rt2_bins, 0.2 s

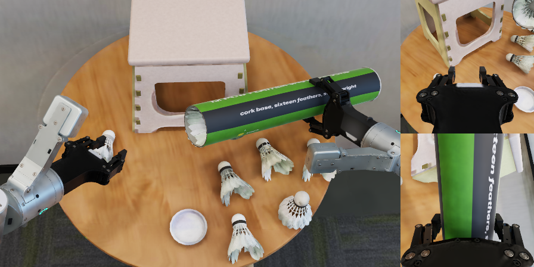R 642 -193 131, 75 56 -36, 48 -8 87, 67. L 521 163 165, 70 -45 -56, -56 -83 -3, 37. Camera 157 4 859, 50 1 -87, 1 -100 -1

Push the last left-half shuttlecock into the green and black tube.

0 128 128 128 128 128 128 158 131 143 110 125 124 155 61
